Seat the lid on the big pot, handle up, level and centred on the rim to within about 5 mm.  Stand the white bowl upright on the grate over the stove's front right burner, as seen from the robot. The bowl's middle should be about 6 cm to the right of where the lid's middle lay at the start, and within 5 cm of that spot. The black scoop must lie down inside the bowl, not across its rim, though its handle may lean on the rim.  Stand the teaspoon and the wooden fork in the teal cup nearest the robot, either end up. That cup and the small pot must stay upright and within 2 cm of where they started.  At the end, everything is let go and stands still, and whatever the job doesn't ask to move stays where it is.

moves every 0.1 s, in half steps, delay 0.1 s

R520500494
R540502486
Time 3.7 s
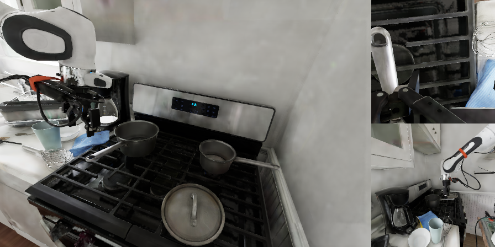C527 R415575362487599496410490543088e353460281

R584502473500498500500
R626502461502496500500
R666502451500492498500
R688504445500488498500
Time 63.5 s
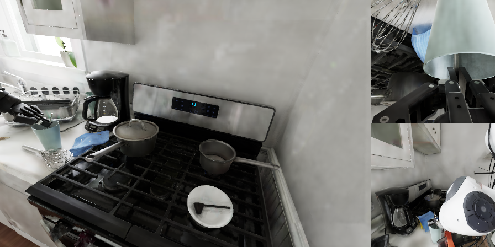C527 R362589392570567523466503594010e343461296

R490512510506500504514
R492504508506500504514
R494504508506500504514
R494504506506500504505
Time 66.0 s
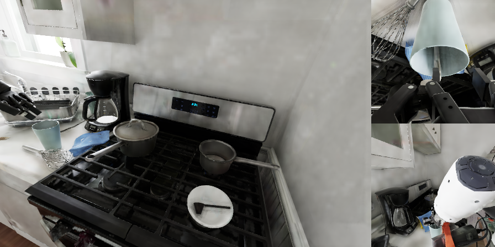C527 R348579395556581518470499595044e341461288

R372506545465506584500
R366534533465506586500
R364556521467504584500
R366582509471504582500
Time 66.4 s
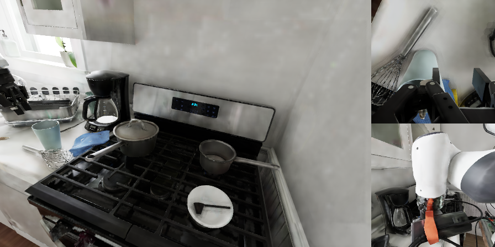C527 R332580399520598503476501597044e344461293

R364598499475504580500
R358600505479506578500
R352596515485506578500
R360582525489508574500
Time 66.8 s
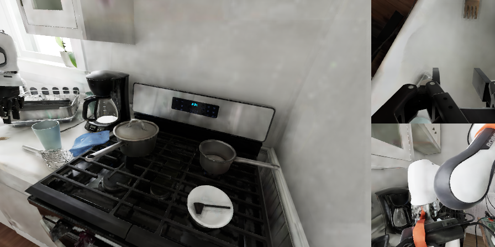C527 R314593398480598492480504598044e346463306

R366568535493508568500
R390546537496504554500
R412530535500502540500
R438512530502500526500
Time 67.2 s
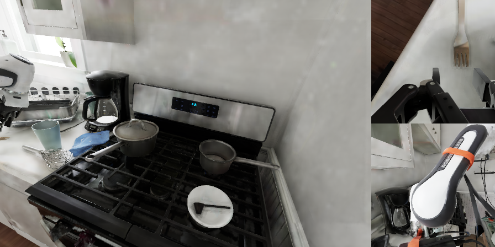C527 R298605400450586490485503599044e347468320

R458500522502500518500
R468492516502498512500
R474490512502498510500
R474490510502498510500
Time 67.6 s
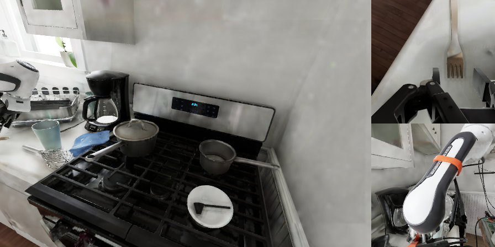C527 R295606402447584490485502599044e347470324

R476490508502498510500
R480494506500498508500
R486496504
R492498500
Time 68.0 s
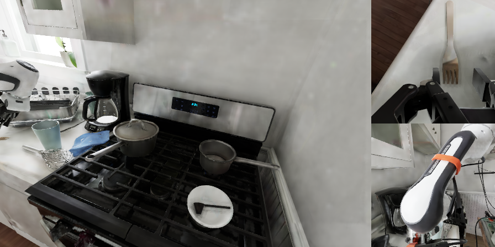C527 R293605403444583491485500599044e347470324

R496500500
R498500498
hold
hold
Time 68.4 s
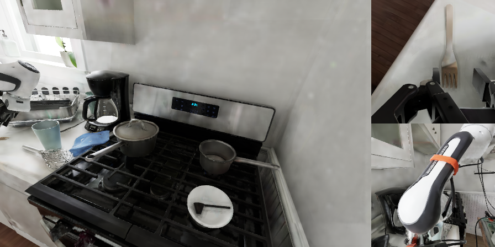C527 R292605403443582490484501599044e347470325

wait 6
R496516498
R490536498500502500500
R484558498
R478578500502504498500
R478574502
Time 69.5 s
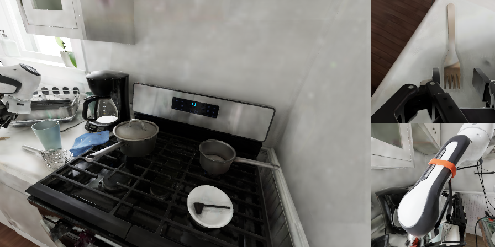C527 R291609402442581490485502599044e347472328

R478562504
R482546508
R484536512
R486532512
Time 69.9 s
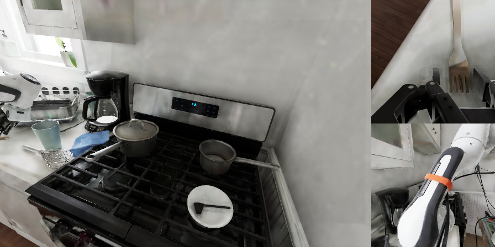C527 R290616401442581490486502599044e347475333

R486532510
R488526508
R490520508
R492514508
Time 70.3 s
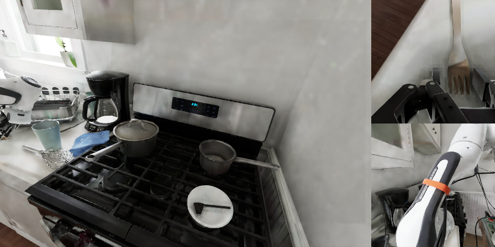C527 R289619402442581490486502599044e347477335

R492514506
R492514504
R494514502
R498512498
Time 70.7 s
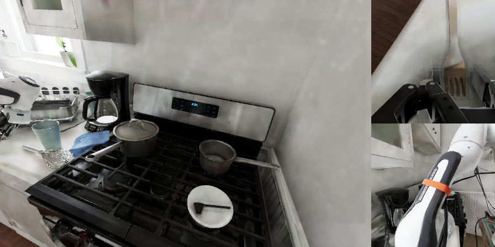C527 R288619403443582492486500599044e347477335

R500500500
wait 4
R502508500
R502514500
R502514500
R502514500
R502514500
R502514500
R502514500
R502514500
R502514500
R502514500
R502514500
R502514500
R502514500
R502514500
R502514500
R502514500500500500460
R502514500500500500460
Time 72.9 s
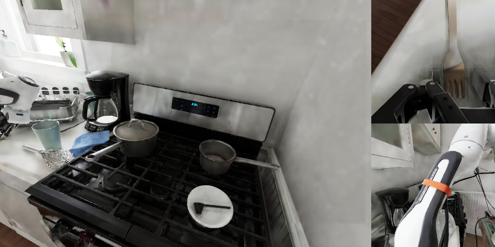C527 R288619403443582492486500599042e347477335

R502516500500500500460
R504510496500500500470e502504506
R506512498500500500476
R506512498500500500476
